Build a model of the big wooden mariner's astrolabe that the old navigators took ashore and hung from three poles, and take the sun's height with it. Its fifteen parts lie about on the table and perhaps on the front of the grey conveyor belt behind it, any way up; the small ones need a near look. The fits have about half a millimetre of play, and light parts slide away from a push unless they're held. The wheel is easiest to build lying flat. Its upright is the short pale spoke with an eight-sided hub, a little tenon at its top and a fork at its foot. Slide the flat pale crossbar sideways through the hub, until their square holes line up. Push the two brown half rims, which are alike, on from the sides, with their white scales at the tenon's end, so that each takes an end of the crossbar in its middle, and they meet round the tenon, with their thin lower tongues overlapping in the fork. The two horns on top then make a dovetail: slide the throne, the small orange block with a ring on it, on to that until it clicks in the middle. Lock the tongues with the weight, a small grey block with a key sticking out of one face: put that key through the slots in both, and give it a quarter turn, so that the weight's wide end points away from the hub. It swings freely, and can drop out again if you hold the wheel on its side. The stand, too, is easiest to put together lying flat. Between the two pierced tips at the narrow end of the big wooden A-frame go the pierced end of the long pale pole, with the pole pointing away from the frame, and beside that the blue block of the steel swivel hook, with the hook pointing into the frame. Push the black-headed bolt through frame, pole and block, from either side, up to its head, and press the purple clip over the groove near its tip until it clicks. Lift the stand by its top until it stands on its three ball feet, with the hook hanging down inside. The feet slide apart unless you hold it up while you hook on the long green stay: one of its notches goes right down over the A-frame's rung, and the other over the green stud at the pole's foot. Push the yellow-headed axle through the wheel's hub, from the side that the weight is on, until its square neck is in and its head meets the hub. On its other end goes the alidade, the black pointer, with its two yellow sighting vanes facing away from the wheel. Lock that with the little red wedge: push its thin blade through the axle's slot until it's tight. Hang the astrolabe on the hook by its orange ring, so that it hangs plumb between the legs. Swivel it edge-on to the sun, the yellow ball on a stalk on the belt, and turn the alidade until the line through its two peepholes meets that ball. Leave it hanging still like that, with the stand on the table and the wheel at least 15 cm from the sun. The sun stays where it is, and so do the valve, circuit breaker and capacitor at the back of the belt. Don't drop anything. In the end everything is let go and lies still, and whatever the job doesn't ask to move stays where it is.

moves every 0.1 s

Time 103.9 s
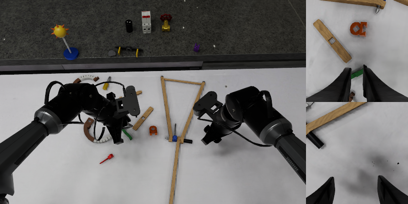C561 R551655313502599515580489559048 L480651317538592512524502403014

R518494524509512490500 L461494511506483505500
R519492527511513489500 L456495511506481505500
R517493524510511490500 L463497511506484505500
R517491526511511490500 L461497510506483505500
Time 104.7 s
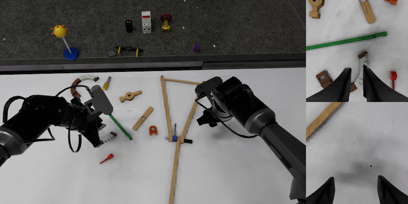C561 R555652325521594527591471529048 L459647315525593527554510417014

R515487529514508491500 L463502508507484505500
R514484532516509491500 L465503508507485505500
R514482536518511491500 L464504507507486505500
R513480543521513490500 L467505507506488504500
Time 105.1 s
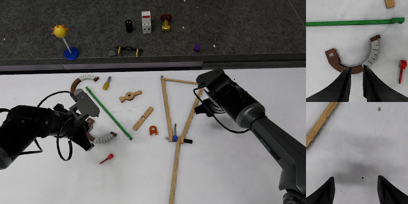C561 R556650333530589534593465510048 L450648313518593533567513427014

R512478545523513490500 L473505508506491504500
R510476546524512491500 L482504511505495504500
R509474547525511492500 L487503512505497504500
R507473548526510492500 L490503513505498504500
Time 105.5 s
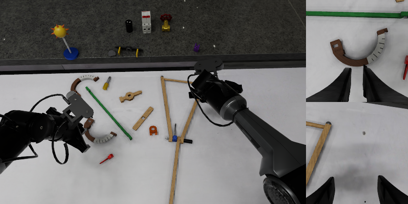C561 R555649345540580545591462486048 L447648312515592535571514431014

R505471549527509493500 L491503512504499504500
R502470549528508493500 L491503512504499504500
R500469548529507494500 L492502512504500503500
R497468548530505494500 L493502510503500503500
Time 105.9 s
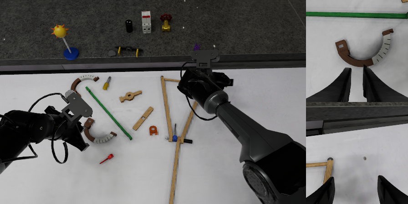C561 R553648357548568556588467465048 L445648314513592538571518432014

R495466548531504495500 L496503507
R491465548531503496500 L497503504
R488464548532501497500 L499501503
R485465545531500498500 L500500502
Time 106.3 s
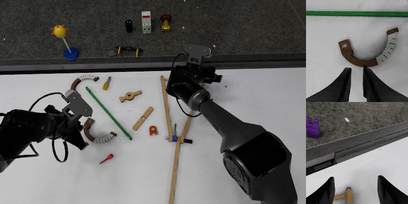C561 R548648369552554566584481450048 L444649315512592538571519432014

R485465541529498497500
R486464535525497497500
R488464529522496496500
R490463525520495496500
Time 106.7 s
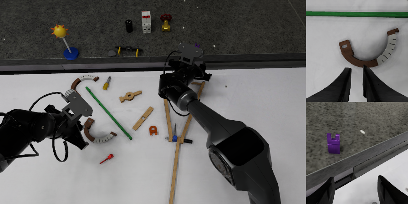C561 R542651376551544573584493445048 L444649315512592538571519432014

R493462522518495495500
R494461520517495495500
R494460519515495494500
R496459516514496494500
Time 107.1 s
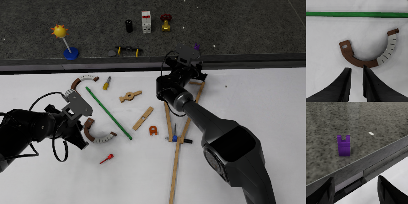C561 R540652380550540577584499445048 L444649315512592538571519432014

R496459515514496494500
R496459515514495494500
R496459515514495494500
R497458513513495493500
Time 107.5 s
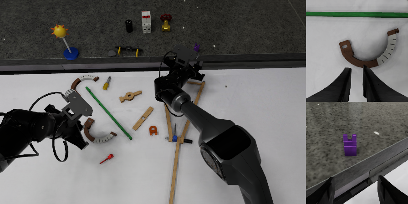C561 R539654382550538578584503445048 L444649315512592538571519432014

R498457512512496493500
R499456510511496493500
R500455509510496493500
R501455509510496492500
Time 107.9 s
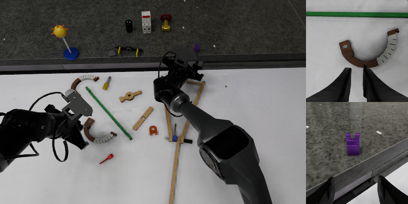C561 R538654382549537579584503446048 L444649315512592538571519432014

R501455509510496492500
R502458508510496493500
R502465507508497494500
R502477505505498495500
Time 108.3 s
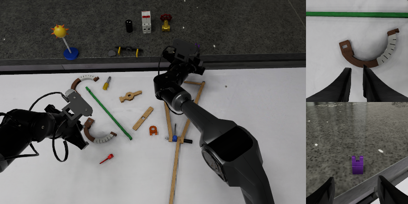C561 R537645384548530583586504449048 L444649315512592538571519432014

R502490503502499496500
R502496502501500497500
R502498501
R502499501
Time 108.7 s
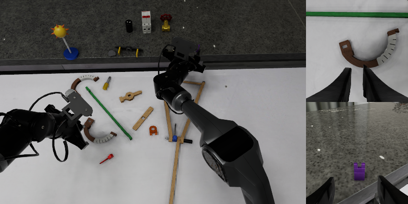C561 R537643385548527584586503450048 L444649315512592538571519432014

R502501500
R502502500
R502503499
R502502499
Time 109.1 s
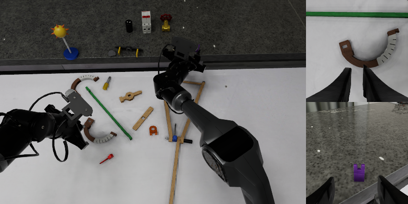C561 R537642385548527584586503449048 L444649315512592538571519432014

R501503500
R501503500
R501502500
hold
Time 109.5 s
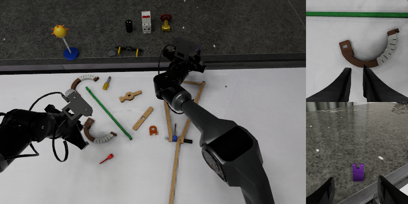C561 R538643385548527583586503449048 L444649315512592538571519432014

hold
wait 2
R504504505500500500486
R508508510500500500486
R511510515501501500494
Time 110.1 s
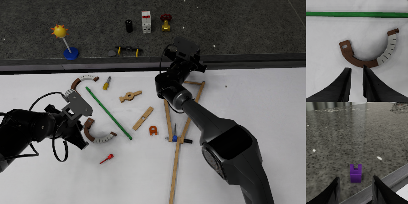C561 R540645386550527583585502448035 L444649315512592538571519432014

R509510517
R506508516
R504505514
R502503512
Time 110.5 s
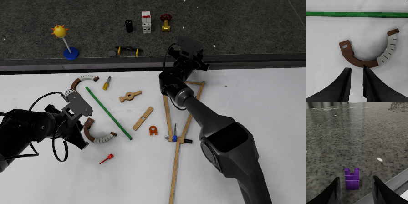C561 R544648391551526582584502446035 L444649315512592538571519432014

R501501511
R500500510
R500499510
R499498507
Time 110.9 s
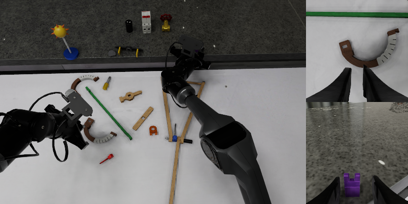C561 R545649393551526582584502447035 L444649315512592538571519432014

R498498506
R498499506
R497498506
R496498504
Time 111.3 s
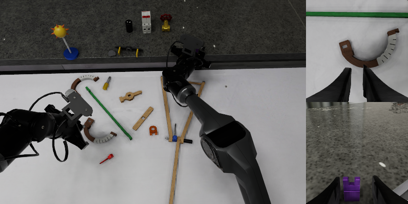C561 R546649394551526582585501447035 L444649315512592538571519432014

R496498503
R495498502
R495498502
R495498502
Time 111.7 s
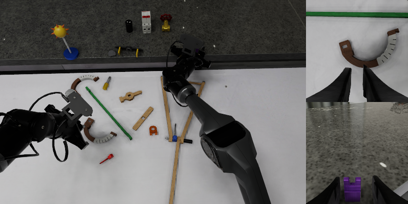C561 R546650395551526582585501447035 L444649315512592538571519432014

R496498502500499502466
R497497501500499502466
R498498501500500501481
R499499500500500500484
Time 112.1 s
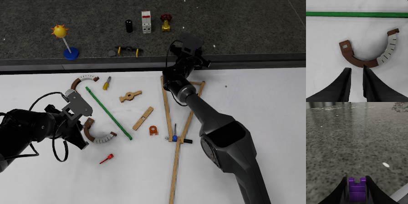C561 R545649395550526583585503448017 L444649315512592538571519432014

R499499500500500500484
R500500500500500500484
hold
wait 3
R500493500 L503500498499499497525
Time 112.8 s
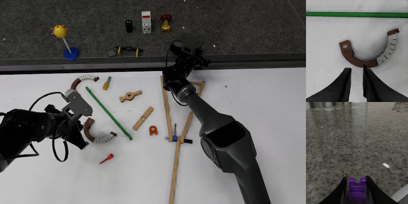C561 R545649395550526583585503448017 L444649315512592538571519432020

R500486500 L507501496498498495525
R502477495499501503490 L517502490495496489512
R504469490498501505490 L525502485492494485500
R505473479495503511490 L531501482489493481500
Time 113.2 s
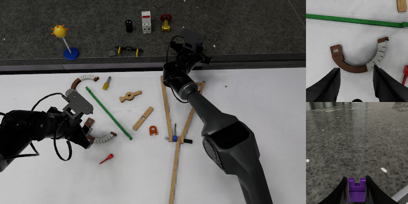C561 R545643394549530582585505448017 L449649314520591536576508436039

R506482469491504515490 L534501479488493479500
R505496462488504518490 L536499478488493478500
R502505460486503520490 L537497479487493478500
R497510458486502520490 L537493479487494478500
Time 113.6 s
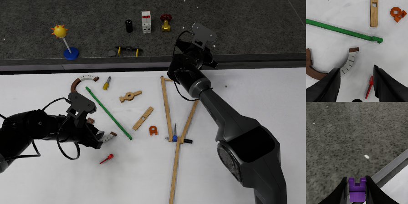C561 R546638382545549575580515442017 L459647310537588530582484444039

R493512458486501520490 L538490480488494477500
R489514457486500520490 L538488481488495477500
R486516458487500520490 L537485482488495477500
R488515471490499515490 L529488484491497483500
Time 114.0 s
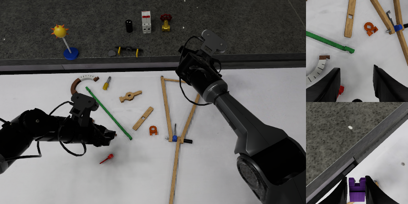C561 R545639367536567565574522436017 L468644308553580527580462454039

R485516472491499515490 L528486485491497482500
R482517468490498516490 L530484485490497480500
R484517474491498514490 L527484486491498482500
R480516473491498516490 L527481487491498481500
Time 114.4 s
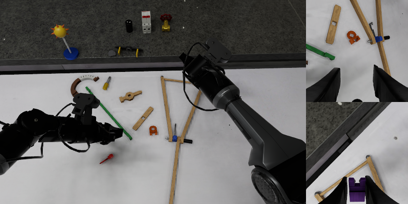C561 R542640356526578558570526433017 L474640307563573527576447462039

R478518469490498517490 L528478486491498480500
R479518474492498515490 L526480486492499482500
R476518472492498517490 L525479487492500482500
R473518470491498519490 L524478487492500481500
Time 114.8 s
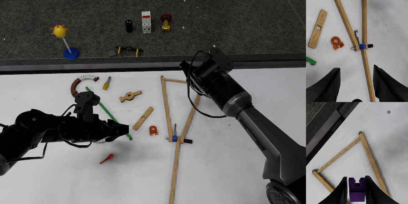C561 R538642345515586550565529430017 L479636308572564528570435469039

R474516476492498517490 L522480487493501483500
R471515476492499518490 L519483487494501486500
R468516472492499520490 L516485488495502488500
R471516476493499518490 L515487487496503490500
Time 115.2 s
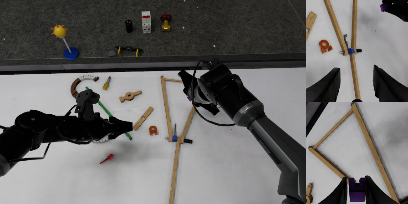C561 R533643335502591541561532427017 L482633308576558529565429473039

R468515476492500520490 L513489487496504491500
R465513475492501522490 L512490486496504492500
R469512481493501519490 L511491486497505493500
R466511479493502521490 L511491486497505493500
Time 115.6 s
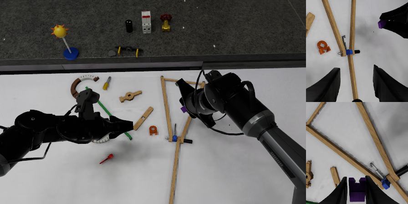C561 R527643325488593534555535424018 L482632308577557529564428474039

R463511477492503524490 L511491486497505493500
R468511483493503520490 L509492488497504494500
R466508484493504521490 L507494491498503496500
R463506481492505524490 L504496495
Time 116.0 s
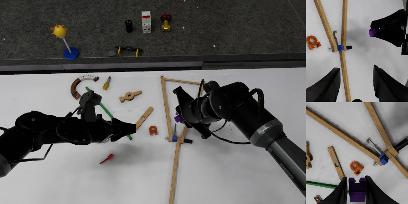C561 R521644317474593527548537421018 L485631305580554525559424474039

R459505478490506527490 L502498497
R458503479489508529490
R459501483489510529490
R461499487489512529490
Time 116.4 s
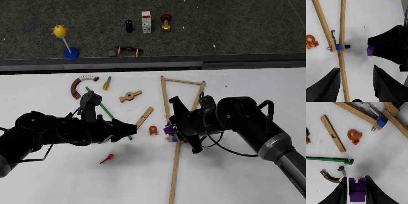C561 R512642307454587519536538415018 L485631305581554524559423474039

R463498492488513528490
R466497496488514527490
R474499501491513521490
R477499505490514521490
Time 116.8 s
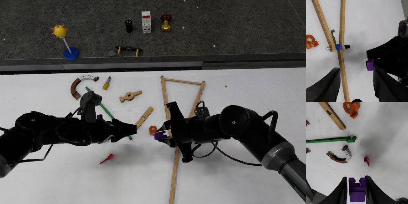C561 R505640302439578517522537410018 L485631305581554524559423474039

R478499506489515521490
R480500507490514519490
R482500510489516519490
R483500512488518520490
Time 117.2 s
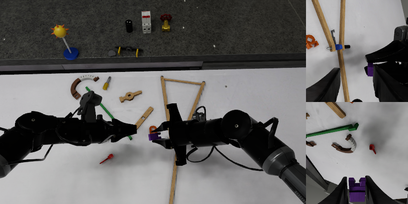C561 R501639301430570518510533406018 L485631305581554524559423474039

R485501513489517518490
R488503516489517517490
R489505518488518517490
R491506516489515514490
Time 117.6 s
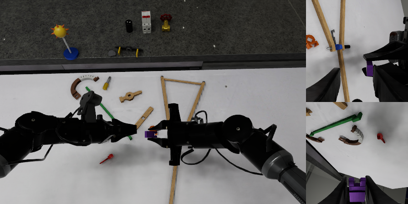C561 R498638302425562522495528404018 L485631305581554524559423474039

R493508516489513511490
R495510515490512509490
R495511513490511508490
R496511512491510508490
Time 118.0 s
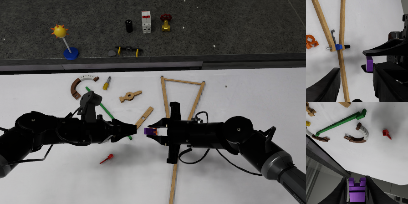C561 R498637303424560525490526404018 L485631305581554524559423474039

R495511511491508507490
R495511511491507506490
R496511511491507506490
R496506510493507506490
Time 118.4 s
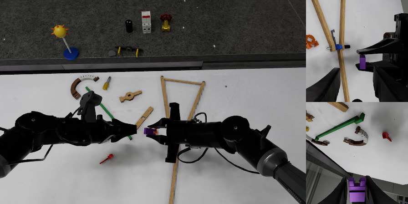C561 R497640304424560524487522403018 L485631305581554524559423474039

R496500507495506506490
R496497504497504505490
R497497502498503504490
R498497501499501503490
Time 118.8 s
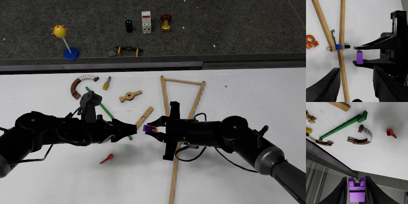C561 R497640306423558526482519404018 L485631305581554524559423474039

R499498500
hold
R499499498
R499499498
R499499498
R499500498
R499500498
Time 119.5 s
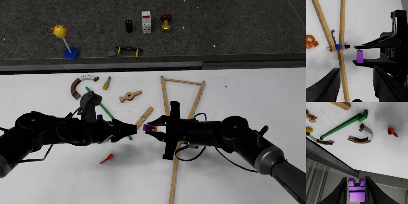C561 R497640306422557526481519404018 L485631305581554524559423474039

hold
hold
hold
hold
L505502501500499500487
